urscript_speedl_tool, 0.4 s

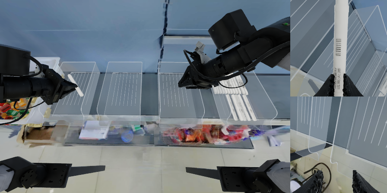R 138 357 247, -53 84 12, 85 51 13, 36. L -280 379 256, 33 78 53, 57 -61 55, 12. Camera 560, -1 87 49, 100 1 0

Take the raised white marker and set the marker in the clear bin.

speedl(in_tool([0.005, -0.195, 0.136, 0.41, -0.05, -0.01]), a=5) # right
rq_move(157) # right
speedl(in_tool([-0.225, 0.112, 0.063, -0.28, -0.45, 0.49]), a=5) # left
rq_move(255) # left
